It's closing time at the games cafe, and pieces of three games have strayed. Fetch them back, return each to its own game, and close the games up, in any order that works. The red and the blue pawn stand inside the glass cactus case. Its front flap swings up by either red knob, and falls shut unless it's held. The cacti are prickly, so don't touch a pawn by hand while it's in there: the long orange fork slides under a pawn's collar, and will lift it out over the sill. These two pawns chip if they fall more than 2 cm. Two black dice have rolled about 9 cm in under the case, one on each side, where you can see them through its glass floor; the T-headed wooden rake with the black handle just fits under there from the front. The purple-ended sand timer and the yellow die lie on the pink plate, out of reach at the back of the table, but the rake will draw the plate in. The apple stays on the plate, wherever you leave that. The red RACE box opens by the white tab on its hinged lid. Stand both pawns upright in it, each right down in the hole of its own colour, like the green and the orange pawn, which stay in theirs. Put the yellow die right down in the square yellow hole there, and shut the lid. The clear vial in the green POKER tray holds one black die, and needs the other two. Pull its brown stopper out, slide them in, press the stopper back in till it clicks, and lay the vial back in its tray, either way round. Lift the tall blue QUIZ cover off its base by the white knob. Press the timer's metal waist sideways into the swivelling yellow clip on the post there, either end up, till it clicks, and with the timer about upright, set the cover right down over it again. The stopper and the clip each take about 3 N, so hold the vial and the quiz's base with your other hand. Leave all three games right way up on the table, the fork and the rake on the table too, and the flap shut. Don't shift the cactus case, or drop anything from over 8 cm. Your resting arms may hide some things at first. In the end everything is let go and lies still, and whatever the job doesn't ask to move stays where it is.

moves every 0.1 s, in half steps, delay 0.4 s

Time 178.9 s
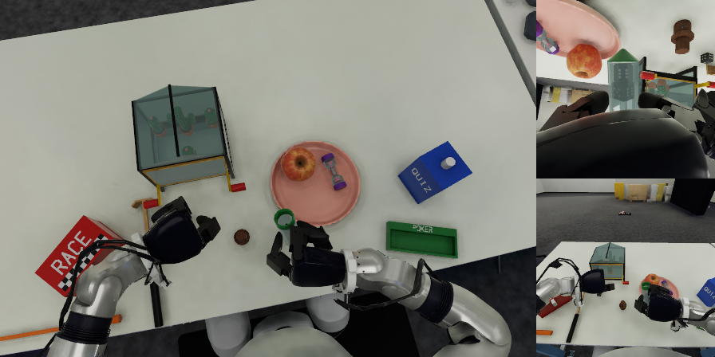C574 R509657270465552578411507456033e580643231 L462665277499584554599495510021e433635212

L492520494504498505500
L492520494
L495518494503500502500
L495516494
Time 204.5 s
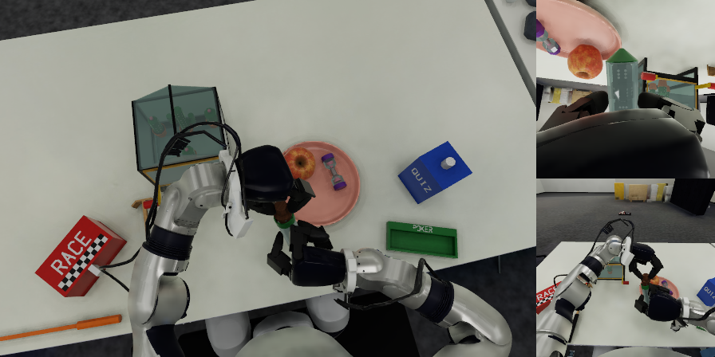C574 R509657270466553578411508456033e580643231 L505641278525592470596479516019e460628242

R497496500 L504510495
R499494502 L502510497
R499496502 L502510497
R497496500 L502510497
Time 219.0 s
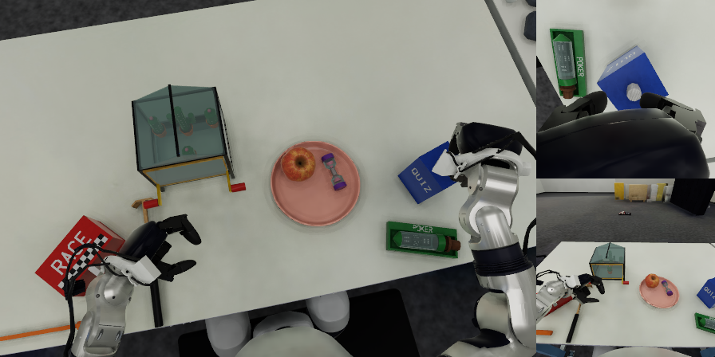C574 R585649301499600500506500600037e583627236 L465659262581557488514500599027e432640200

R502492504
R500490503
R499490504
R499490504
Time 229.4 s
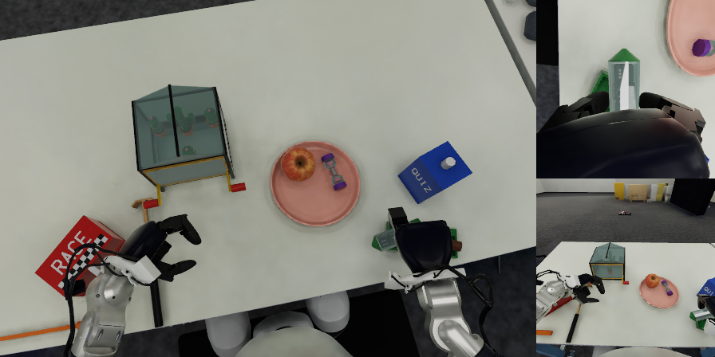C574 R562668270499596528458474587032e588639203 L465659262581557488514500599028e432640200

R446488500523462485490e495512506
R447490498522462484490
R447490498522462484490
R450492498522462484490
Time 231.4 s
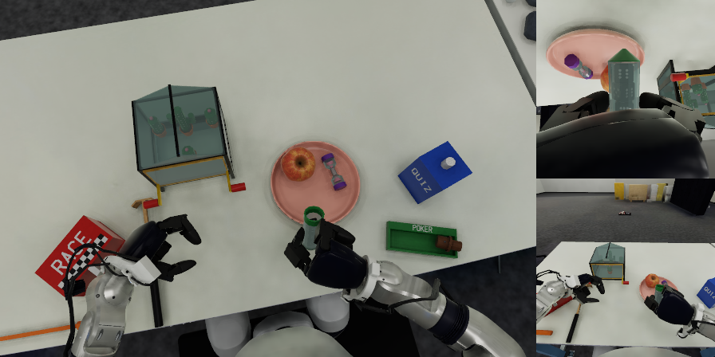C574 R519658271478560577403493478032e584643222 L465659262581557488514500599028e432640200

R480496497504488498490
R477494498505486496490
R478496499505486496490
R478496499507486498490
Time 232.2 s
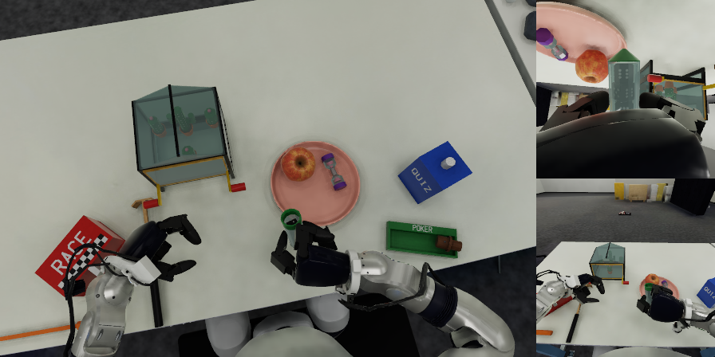C574 R511658270469554578409506460032e581643229 L465659262581557488514500599028e432640200

R494496498496500505490
R494494501
R494494501
R496494499
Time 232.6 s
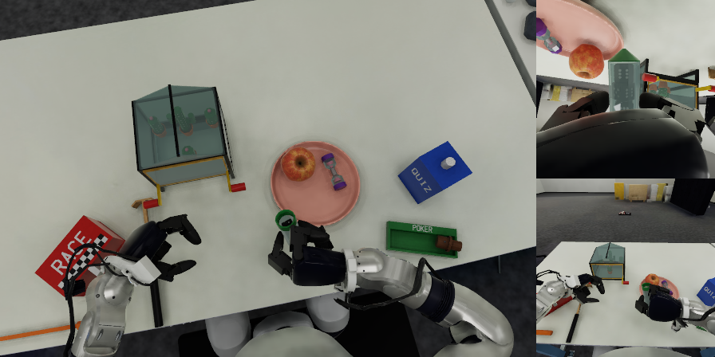C574 R510658270467553578411510455032e580642231 L465659262581557488514500599028e432640200

R496498499
hold
hold
hold
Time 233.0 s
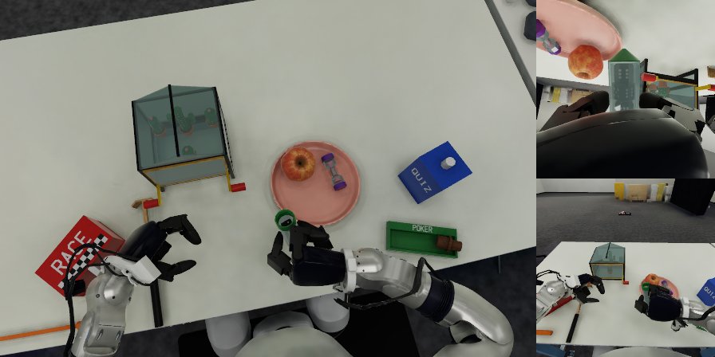C574 R509658270466553578411509456032e580642231 L465659262581557488514500599028e432640200

hold
L518506503494496488523
L534510508487492473523
L549514511482490464518
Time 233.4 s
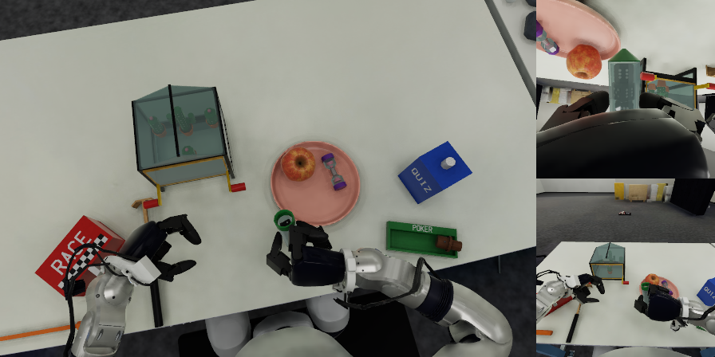C574 R509657270466553577411508455032e580642232 L465659262581557488514500599028e432640200

L552516511481490461512
L550518510480490463509
L548518508480490463507
L550520507480492463506
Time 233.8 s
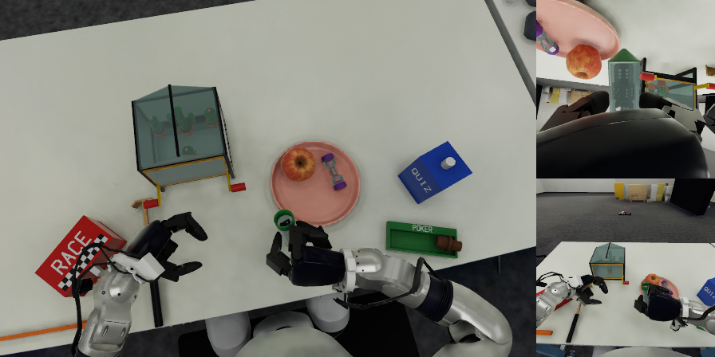C574 R509657270466553577411508455032e580642232 L469660263586549489512502599039e434642201

L551520508481492461506
L552520506478492462505
L554518508478492462505
L555518506478492462505
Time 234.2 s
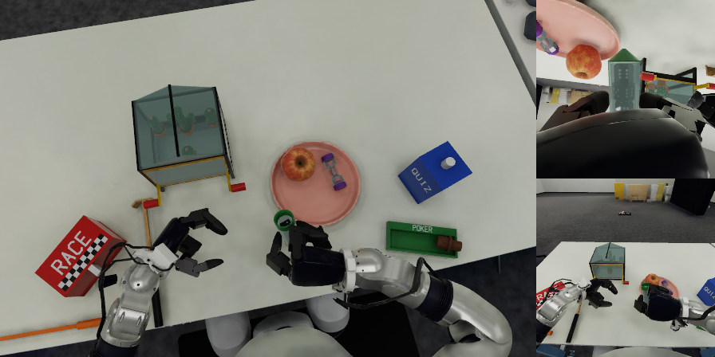C574 R509657270466553577411507455032e580642232 L478662265596527490507510599045e438649204

L555518506481492461505
L558516506481494461505
L564514505481494461505
L564504500486496472505
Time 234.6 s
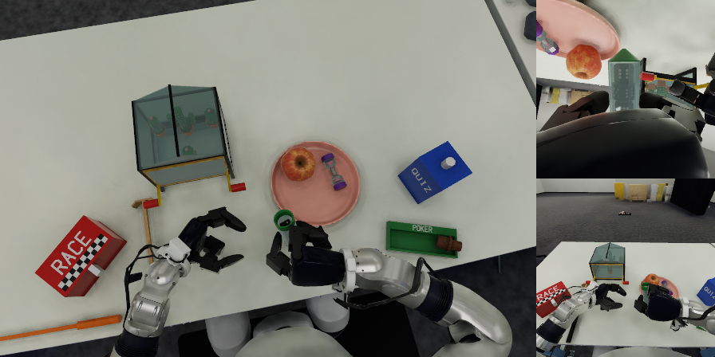C574 R509657270466553577411507455032e580642232 L487665267600503495505520598045e444655206

L560496497492500484505
L549492494496504492500
L546492492498506496500
L543490492
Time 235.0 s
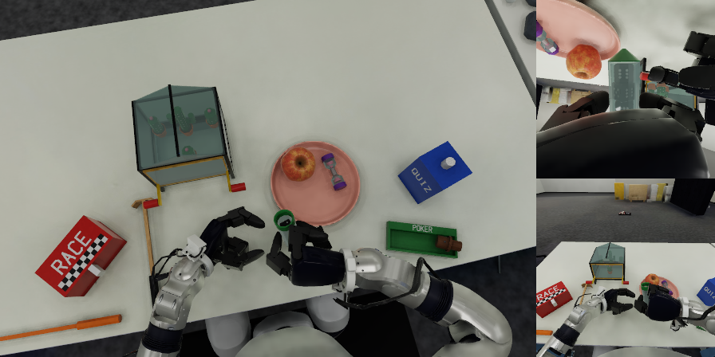C574 R509657270466553577411507455032e580642232 L496667269598480502503529596046e452661207

L542490491500506497500
L530492490
L527492490
L530490490501506498500
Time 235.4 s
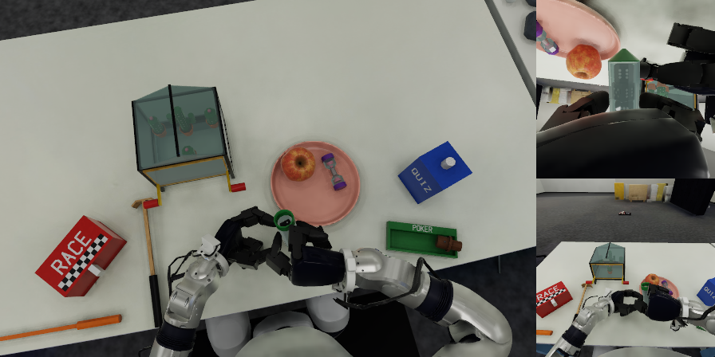C574 R509657270466553577411507455032e580642232 L502667270597477505503532595046e456663208

L533490492501506498500
L534490491501506496500
L532492491501506496500
L524494491501506498500
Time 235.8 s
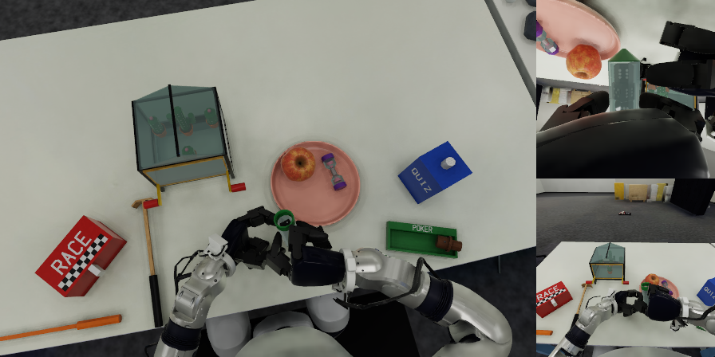C574 R509657270466553577411507455032e580642232 L505666270597477505503532595046e458663209

L520496490
L517496490
L517496490
L516494492
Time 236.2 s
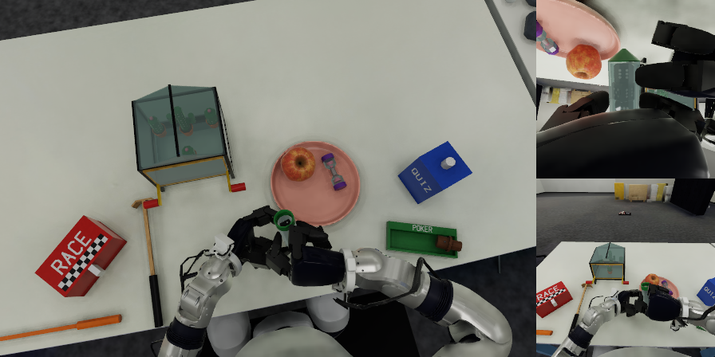C574 R509657270466553577411507455032e580642232 L508665270597476505503532595046e459664210

L516494492
L512496494
L508498496
L504498498
hold
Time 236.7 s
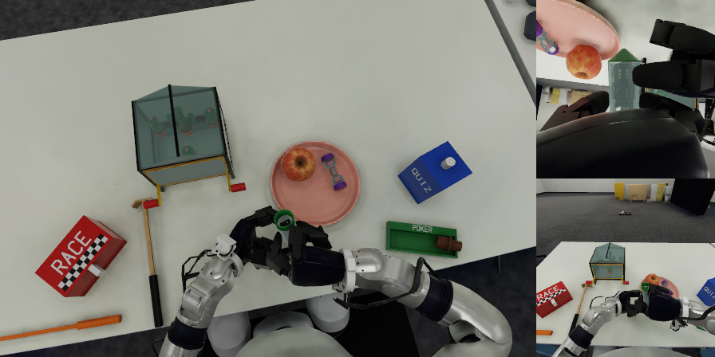C574 R509657270466553577411507455032e580642232 L509665269597477504504532595046e459664210

hold
hold
hold
L501500498498500499460
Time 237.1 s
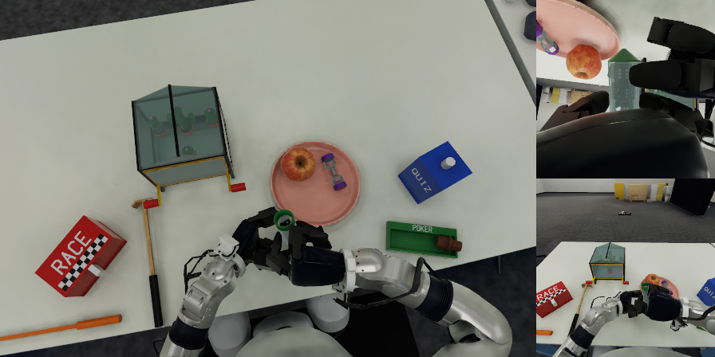C574 R509657270466553577411507455032e580642232 L510665269597476502505531595046e460664210

L501500498498500499460
L500500500500500500465
L501500498501500498472
L501500498501500498472
L500500500501500498472
hold
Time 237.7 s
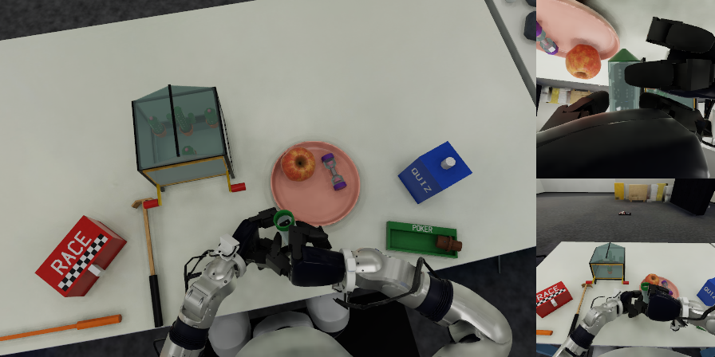C574 R509657270465553577411507455032e580642232 L510665269597477502505531595032e460664210

hold
hold
hold
R502500501500500500518
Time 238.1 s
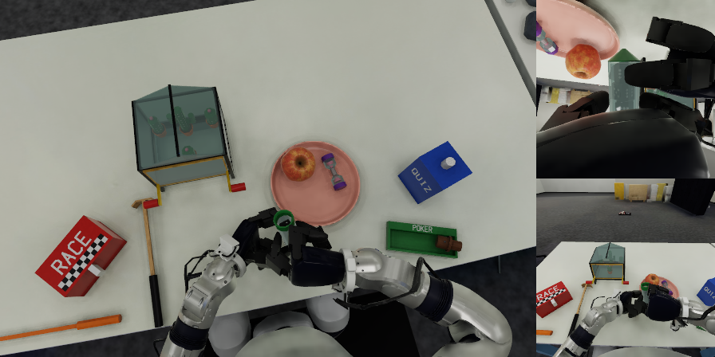C574 R509657270465553577411507455032e580642232 L510665269597476503505531595032e460664210

R502500501500500500518
R502500501500500500514
R500500500500498500509
R509480477500500500507
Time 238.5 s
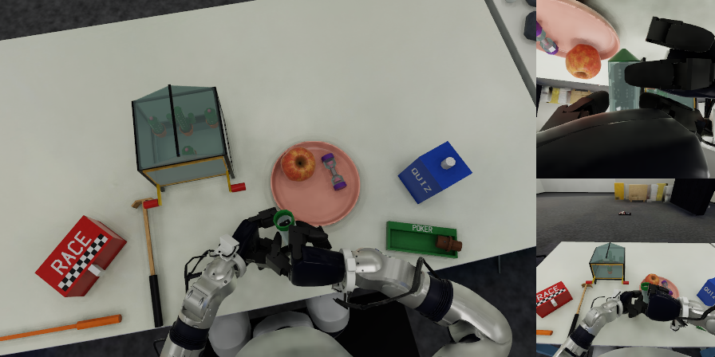C574 R509657270465553577411507455032e580642232 L510665269597476503505531595032e460664210

R518458456500500500506
R535470456492510507506
R547492467487518515505
R557518487483528520505
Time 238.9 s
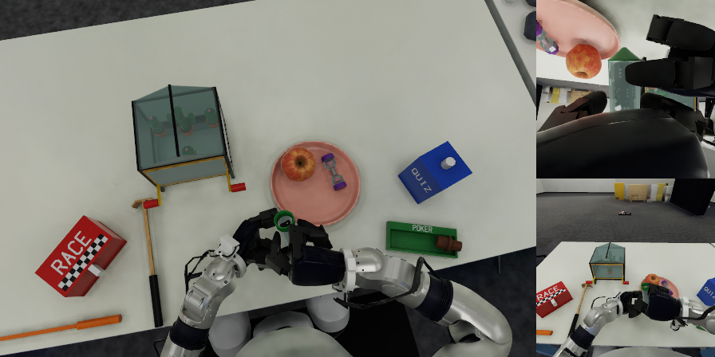C574 R509657270466553578411508456038e581642231 L510665269597475502506531595032e460664210

R558524498483530523505
R560528507485534521505
R564532510484536518505
R560526509484534518505
